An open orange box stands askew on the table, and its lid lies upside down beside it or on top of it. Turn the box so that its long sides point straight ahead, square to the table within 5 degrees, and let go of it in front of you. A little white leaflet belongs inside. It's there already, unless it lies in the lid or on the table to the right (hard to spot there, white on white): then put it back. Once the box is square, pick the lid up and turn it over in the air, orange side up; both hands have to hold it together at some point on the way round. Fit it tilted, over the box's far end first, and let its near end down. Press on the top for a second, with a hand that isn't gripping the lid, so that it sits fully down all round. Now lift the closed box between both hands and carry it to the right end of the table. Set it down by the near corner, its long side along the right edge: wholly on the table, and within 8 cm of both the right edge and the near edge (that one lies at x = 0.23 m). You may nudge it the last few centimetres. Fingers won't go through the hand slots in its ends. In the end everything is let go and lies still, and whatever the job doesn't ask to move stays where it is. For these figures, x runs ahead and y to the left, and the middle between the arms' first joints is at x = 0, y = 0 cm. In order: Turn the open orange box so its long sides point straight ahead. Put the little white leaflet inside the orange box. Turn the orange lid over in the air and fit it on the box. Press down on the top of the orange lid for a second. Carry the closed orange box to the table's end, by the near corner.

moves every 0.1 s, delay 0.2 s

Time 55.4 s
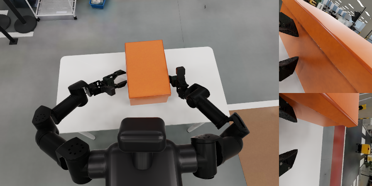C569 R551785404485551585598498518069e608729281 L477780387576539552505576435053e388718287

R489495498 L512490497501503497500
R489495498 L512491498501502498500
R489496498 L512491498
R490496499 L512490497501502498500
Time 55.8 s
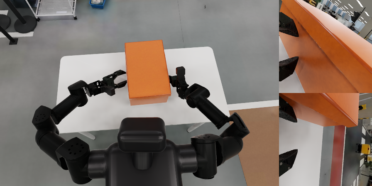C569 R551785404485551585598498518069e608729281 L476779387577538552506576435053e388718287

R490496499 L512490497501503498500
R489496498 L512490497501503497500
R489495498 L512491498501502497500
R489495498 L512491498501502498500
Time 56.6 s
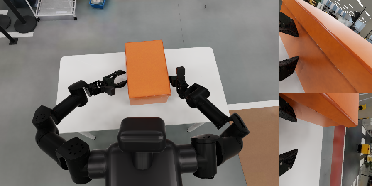C569 R551785404485551585598498518069e608729281 L476780387576539552505576435053e388718287

R489495498 L512490497501503497500
R489495499 L512491497501502497500
R489495499 L512491498501502498500
R489495499 L512491498501502498500
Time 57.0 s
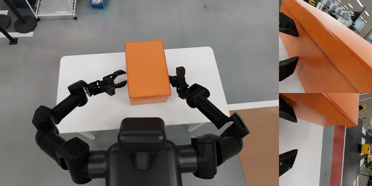C569 R551785404485551585598498518069e608729281 L477779387577538551505576435053e388718287

R489496498 L512491498501502498500
R489495498 L512491497501502498500
R489495498 L512491497501502498500
R489496498 L512490497501502498500
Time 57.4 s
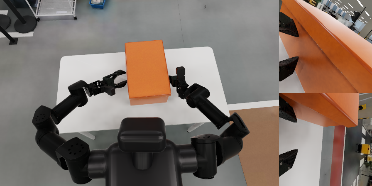C569 R551785404485551585598498518069e608729281 L477779387576539552505576435053e388718287

R489496498 L512490497501502497500
R489495498 L512490497501503497500
R489495498 L512490497501503497500
R489496498 L512491498501502498500
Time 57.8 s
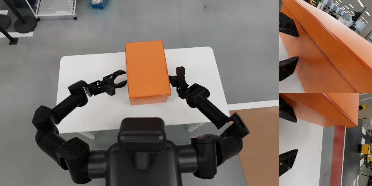C569 R551785404485551585598498518069e608729281 L477779387577538552506576435053e388718287

R489496498 L512491498
R489496498 L512491498501502498500
R489496499 L512490497501502498500
R489496498 L512490497501502498500
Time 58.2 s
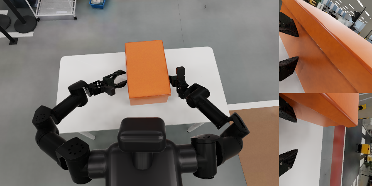C569 R551785404485551585598498518069e608729281 L477780387576538552506576435053e388718287

R489496498 L512490497501503498500
R489495498 L512490497501503498500
R489495499 L512491497501502497500
R489495499 L512491497501502497500
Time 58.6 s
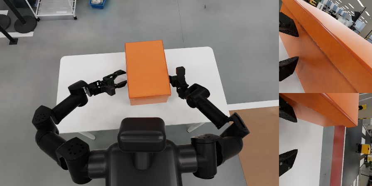C569 R551785404485551585598498518069e608729281 L477779387577539552505576435053e388718287

R489495498 L512491498501502498500
R489496498 L512491498501502498500
R489496498 L512491498501502498500
R489496498 L512490497501503498500
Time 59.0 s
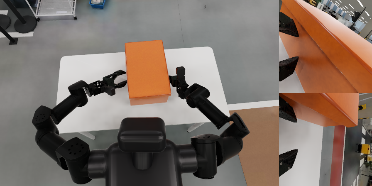C569 R551785404485551585598498518069e608729281 L477779387576538552506576435053e388718287

R489496498 L512490497501503498500
R489496499 L512490497501502497500
R489496499 L512491497501502497500
R489496499 L512491497501502498500
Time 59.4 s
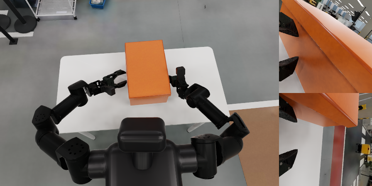C569 R551785404485551585598498518069e608729281 L477779387577538552505576435053e388718287

R489496498 L512491498501502498500
R489496498 L512490497501503498500
R489496498 L512490497501503498500
R489496498 L512491497501502497500
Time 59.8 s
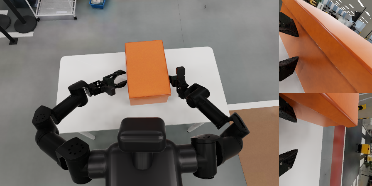C569 R551785404485551585598498518069e608729281 L477779387576539552505576435053e388718287

R489496498 L512491497501502497500
R489496499 L512491497501502498500
R489496498 L512490498501502498500
R489496498 L512490497501503498500
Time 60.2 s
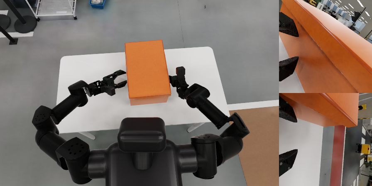C569 R551785404485551585598498518069e608729281 L477779387576538552506576435053e388718287

R497496497 L520490496501503498500
R505496495 L527491495501503497500
R517497493 L540491492501503497500
R523497491 L546493490501502498500
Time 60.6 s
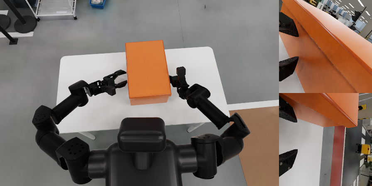C569 R554785403485551585598498518069e610727279 L479779386577538551505576435053e389719288

R527498490500500501500 L550492488501503497500
R527498490 L549491488501504497500
R525498490 L548492488501503497500
R527499491 L550491487501503497500
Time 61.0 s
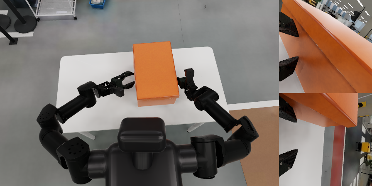C569 R569785400486550585598498517069e617721274 L494780384576539552505576436053e393722290

R517500493 L540491488501503497500
R517499493 L539490489501503497500
R520498492500498503500 L543491490501503498500
R530500491e509488487 L552490486501504497500
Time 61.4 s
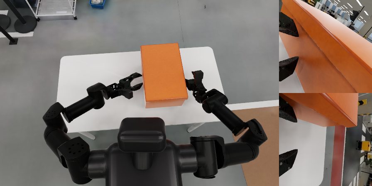C569 R578786397486550585598499518069e621716271 L504781382576539552505576436053e397725292

R517499493e505493490 L539490488501504497500e516512503
R516499493 L538490488500503497500e517512503
R519497493501499502500 L542491490500502497500
R530498492 L552489486501504497500
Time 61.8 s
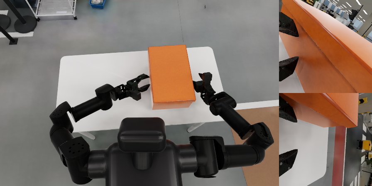C569 R592786394486551585599499517069e624711267 L517782380577539551504576435053e404729295

R516499493 L539490488501503497500
R515499494 L537490489501503497500
R519499493 L542491489501503498500
R528500492 L550490486501503497500
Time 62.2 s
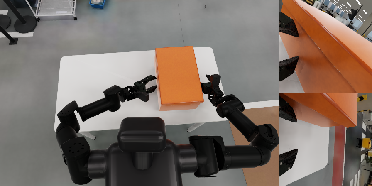C569 R604787391487551585599499516068e626706265 L530782377577539551504576436053e412732297

R515500494 L537490488501503497500
R514500494 L537490489500503497500
R518499493 L541492490501502498500
R528500491 L550490486501503497500
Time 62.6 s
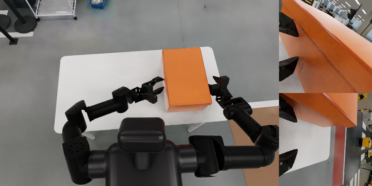C569 R616787389487550585599499516068e628702264 L541782375577539550504576436053e420734299

R515500494500499501500 L537490488501503497500
R514500494 L537490489501503497500
R518500494 L541491489501503498500
R528501492 L550490485500503497500
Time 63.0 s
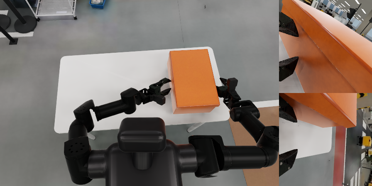C569 R626787386487551585599500515068e628701264 L551783374578538550504577436053e428736300

R513500496 L535490488500503497500
R509505497 L531495489501503497500
R509509497 L532500491501502498500
R511510497 L533498489501503498500
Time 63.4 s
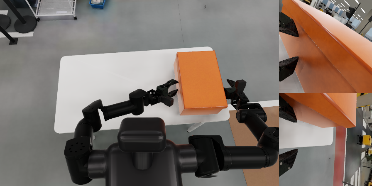C569 R637788384487551585599499515068e628702263 L562784371578538549503576436053e437737301

R501511499 L524500491501503497500
R494513500 L517503493500502497500
R492514500 L515504493
R493511501 L515500493501502498500
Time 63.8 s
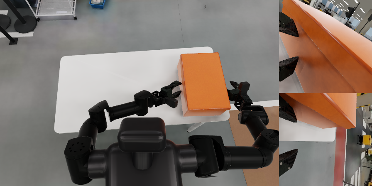C569 R643794382488551585599499515068e626708263 L568790370578538549503576435053e444737300

R492508502 L514497493501502498500
R491507501 L513496493500503497500
R490507501 L513497493500503497500
R489508501 L512498494
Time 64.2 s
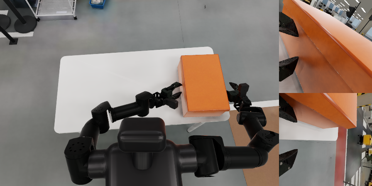C569 R644797382488551585599499514068e624712264 L569792370579538549503577436053e446738300

R489508501 L512499493
R487507500 L511499493
R486504500 L510497492
R486503501 L510495491
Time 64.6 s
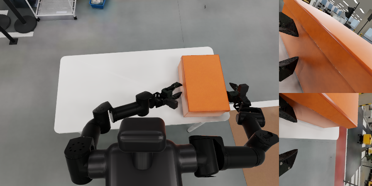C569 R645799383489551586599499514068e623714265 L570794371579537549503577436053e448738299

R486502501 L510494491
R486502500 L510494491
R486502500 L510494491
R486502500 L510494491
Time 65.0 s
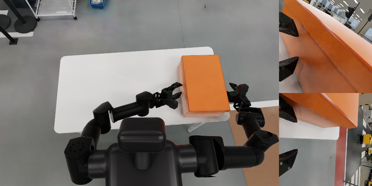C569 R645799383489550586599499514068e623715265 L570794371579537549503577436053e448738299

R486502500 L510494491
R486502500 L510494491
R486502500 L510494491
R486502500 L510494491
R486502500 L510494491
R486502500 L510494491
R486502500 L510494491
R489502500 L510494491
R493502500 L510494491
R503502500 L510494491
R512502499 L510494492
R520495498500500500526 L500495493
R522488497500501499526 L486499498
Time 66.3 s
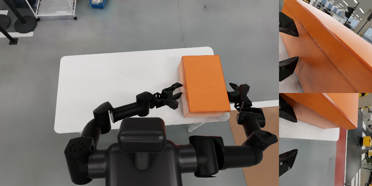C569 R647799382485550585599501517069e622715266 L572793368580536547503577436053e447738299

R519477497501501499520 L469502501500499501540
R515471495501500499509 L463500501500499501540
R510472495 L464499501500499501534
R509462493 L467485499500499500516
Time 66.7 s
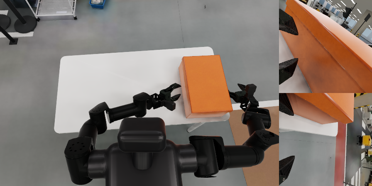C569 R654792381486550586599501516095e624710265 L564792367581536547503577436079e439739299

R508452490 L468472497500499500505
R507453490 L475456498
R505462490498499498500 L483445498
R502484492497499499500 L491455499
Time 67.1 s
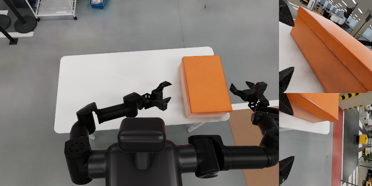C569 R658774378487547587599501515095e629694264 L552783365580537547503576435095e426737298

R499499494497498498500 L493474501
R498503497e499496504 L493487502
L494489503
L495491503
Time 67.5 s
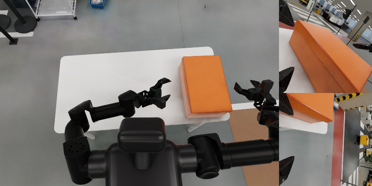C569 R659770376487550586599500516095e630681268 L550769364581536547503577436095e419734299

L494492503
R499499501 L494493504
L494493504
L495493504
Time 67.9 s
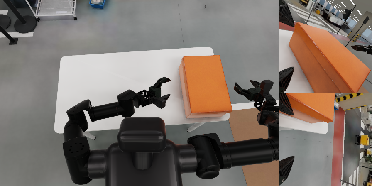C569 R658770376486550586599500516095e630681268 L549767363581536547503577436095e418733299

L495496504
L496499504
L495501505
L496501505
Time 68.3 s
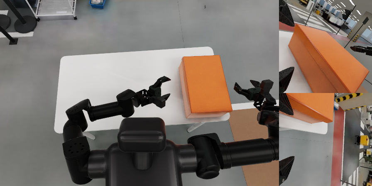C569 R658769376486550586599500516095e630681268 L549765363581536547503577436095e418732300

L496501505
L496501504
L496500504
L496500504
L496500504
L496501504
L496501504
L497500503
L497500503
L497500503
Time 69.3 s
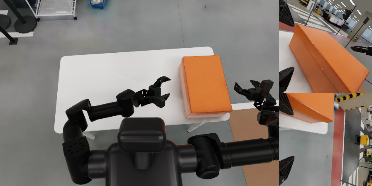C569 R658769376486550586599500516095e630681268 L549765364580536547503577436095e418732300

L497500503
L497500503
L499500502
hold
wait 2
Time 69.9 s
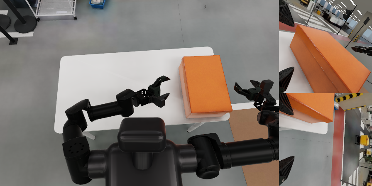C569 R658769376486550586599500516095e630681268 L548765364580536548503577436095e417732300

hold
hold
hold
hold
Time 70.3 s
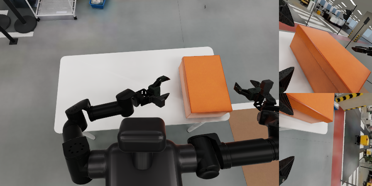C569 R658769376486550586599500516095e630681268 L548765364580536548503577436095e417732300

hold
hold
hold
hold
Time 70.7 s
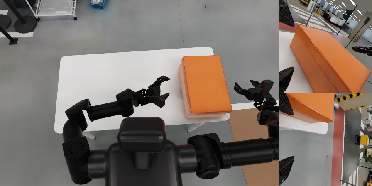C569 R658769376486550586599500516095e630681268 L548765364580536548503577436095e417732300

hold
hold
hold
hold
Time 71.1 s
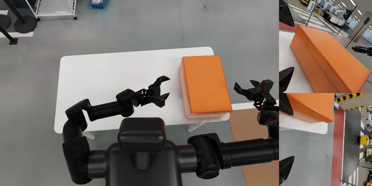C569 R658769376486550586599500516095e630681268 L548765364580536548503577436095e417732300

done
